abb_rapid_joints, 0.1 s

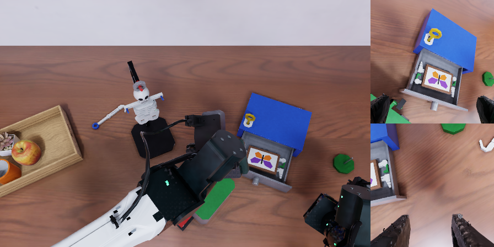R joints -8 39 34 -50 10 25, 196 -309 139, 54 -24 -81, -56 -82 -13, 37. L joints -53 91 71 -22 -13 -50, 309 -86 212, 63 -42 -65, -11 -88 46, 64. Camera 74 -4 803, 44 1 -90, 0 -100 -1
T_ROB_R: MoveAbsJ [-7.5,39.4,34.2,-50.1,9.6,25.1], vmax, fine, tool0;
T_ROB_R: g_MoveTo 37.5;
T_ROB_L: MoveAbsJ [-53.4,91.4,71.4,-21.5,-13.0,-50.3], vmax, fine, tool0;
T_ROB_L: g_MoveTo 63.9;

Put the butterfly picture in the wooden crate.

T_ROB_R: MoveAbsJ [-24.4,39.8,41.9,-56.8,1.8,4.1], vmax, fine, tool0;
T_ROB_R: g_MoveTo 38.0;
T_ROB_L: MoveAbsJ [-55.3,108.6,94.8,-42.2,-12.7,-38.6], vmax, fine, tool0;
T_ROB_L: g_MoveTo 77.5;
